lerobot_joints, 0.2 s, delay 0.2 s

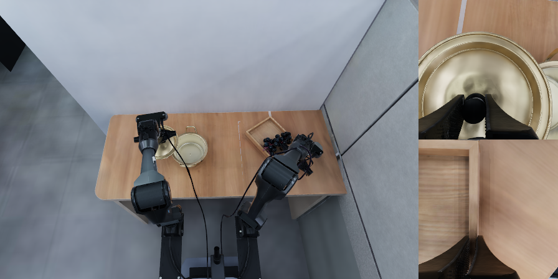R joints -40 96 -55 -4 45 18, 238 -360 47, 9 -14 -99, -80 -59 1, 7. L joints 11 81 -59 1 53 1, 310 223 145, 34 8 -94, 20 -98 -1, 23. Camera -196 -21 1037, 49 3 -87, 1 -100 -2
{"right_j1.pos": -40.2, "right_j2.pos": 96.5, "right_j3.pos": -54.6, "right_j4.pos": -4.3, "right_j5.pos": 45.4, "right_j6.pos": 18.0, "right_grip.pos": 8, "left_j1.pos": 10.8, "left_j2.pos": 80.5, "left_j3.pos": -58.8, "left_j4.pos": 0.6, "left_j5.pos": 52.5, "left_j6.pos": 0.6, "left_grip.pos": 25}

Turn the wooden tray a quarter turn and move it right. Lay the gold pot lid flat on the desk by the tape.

{"right_j1.pos": -40.8, "right_j2.pos": 95.7, "right_j3.pos": -55.1, "right_j4.pos": -7.4, "right_j5.pos": 46.5, "right_j6.pos": 34.1, "right_grip.pos": 0, "left_j1.pos": 20.3, "left_j2.pos": 85.1, "left_j3.pos": -60.7, "left_j4.pos": 0.1, "left_j5.pos": 50.4, "left_j6.pos": 0.6, "left_grip.pos": 0}
